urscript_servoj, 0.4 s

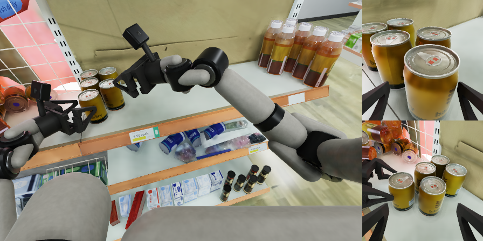R joints -31 9 -43 -119 35 49 -3, 491 215 162, 38 87 -31, 92 -40 0, 80. L joints 30 33 54 -134 43 36 -50, 471 364 68, 87 -45 -20, -45 -89 7, 81. Torso joints 621. Base. Camera 61 59 422, 70 1 -71, 0 -100 -2
servoj([-0.5327, 0.1543, -0.7552, -2.0774, 0.6144, 0.8572, -0.0578]) # right
rq_move(28) # right
servoj([0.5228, 0.5747, 0.9412, -2.3407, 0.7429, 0.6299, -0.8712]) # left
rq_move(26) # left
set_torso([0.621])
set_base([0.000, 0.000, 0.0000])

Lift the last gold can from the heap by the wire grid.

rq_move(24) # right
servoj([0.5784, 0.5695, 1.1151, -2.3701, 0.8427, 0.7068, -0.9052]) # left
rq_move(22) # left
set_base([0.000, 0.000, 0.0011])
